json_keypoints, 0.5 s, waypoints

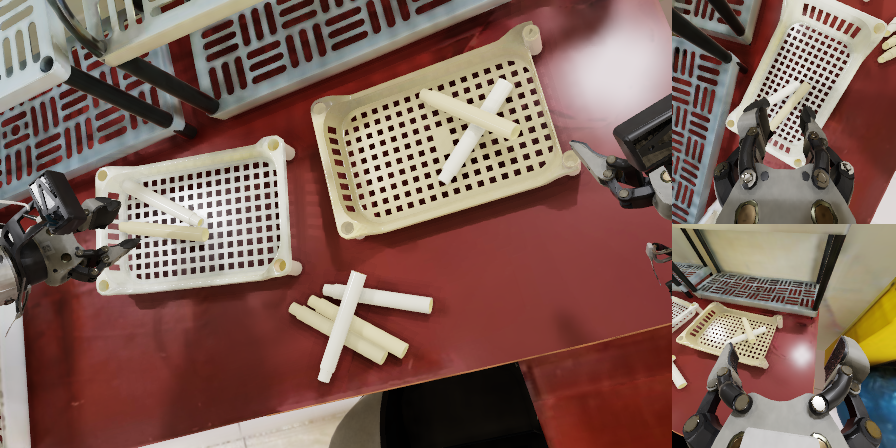R 357 -355 201, 93 24 -28, 26 -97 2, 120. L 432 263 116, 29 -58 -76, -94 -34 -10, 39. Camera 169 -267 857, 23 30 -93, -22 -91 -35
{"right": {"points": [245.6, -384.1, 234.6, 339.2, -287.4, 200.0, 375.2, -422.8, 203.0]}, "left": {"points": [396.9, 331.6, 207.8, 404.0, 252.6, 113.0, 459.5, 272.5, 119.1]}}

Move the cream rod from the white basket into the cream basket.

{"left": {"points": [449.1, 319.1, 190.7, 410.6, 266.9, 85.6, 467.3, 253.8, 87.5]}}
